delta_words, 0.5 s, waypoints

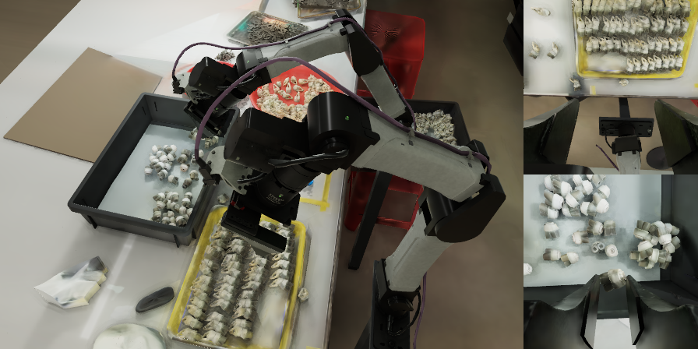R -159 775 794, -64 73 22, 29 -3 96, 29. L -1 587 375, -46 88 9, 20 1 98, 87. Camera 908, -1 77 64, 100 1 0

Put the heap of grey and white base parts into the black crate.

R left 50 down 70 away 10 ccw 3 tipleft 2 close 17 L right 0
